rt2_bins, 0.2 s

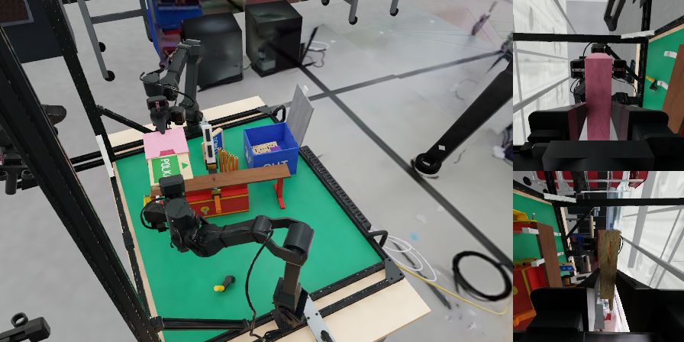R -198 -73 290, 13 99 4, 2 -4 100, 20. L -171 129 297, -13 -99 -4, -1 4 -100, 28. Camera -272 -810 1052, 29 64 -71, 91 -41 0

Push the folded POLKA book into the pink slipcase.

0 128 131 129 128 128 128 255 128 128 128 128 128 128 255
